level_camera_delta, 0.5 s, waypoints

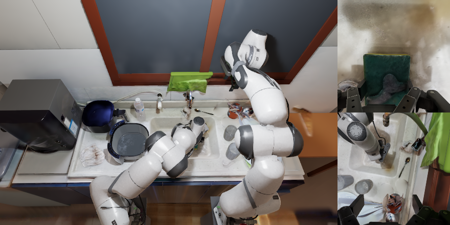R 344 877 754, -16 99 -3, -18 0 98, 88. L 185 1372 615, 2 100 6, 96 0 -27, 70. Camera 1277, 0 84 54, 100 0 0

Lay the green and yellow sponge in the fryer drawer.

R500500500500500500499 L487426469500500500459
